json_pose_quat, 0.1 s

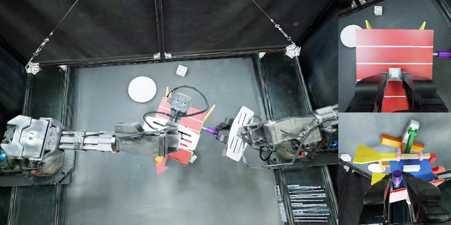R 14 -157 237, 23 40 -89, -90 44 -3, 16. L 29 -25 257, 41 -20 -89, -43 -91 1, 20. Camera -160 -4 981, 32 -1 -95, -7 -100 -1
{"right": {"position": [0.014, -0.157, 0.237], "rotation": [0.208, -0.519, 0.822, 0.110], "gripper": 0.016}, "left": {"position": [0.029, -0.025, 0.257], "rotation": [0.054, 0.949, -0.211, 0.227], "gripper": 0.020}}

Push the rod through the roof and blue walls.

{"right": {"position": [0.016, -0.149, 0.238], "rotation": [0.210, -0.519, 0.821, 0.115], "gripper": 0.000}, "left": {"gripper": 0.000}}
